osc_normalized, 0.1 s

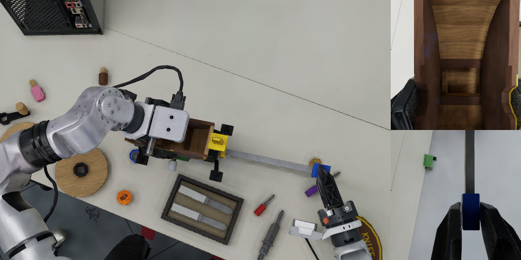R 347 -188 160, 78 62 4, -15 13 98, 14. L 305 79 189, 20 -57 -80, -98 -14 -14, 62. Camera 105 -38 942, 28 11 -95, 37 -93 0

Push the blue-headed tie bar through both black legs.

[-0.003, 0.019, -0.005, 0.000, 0.000, 0.000, 1.00, 0.000, 0.000, 0.000, 0.000, 0.000, 0.000, 0.46]
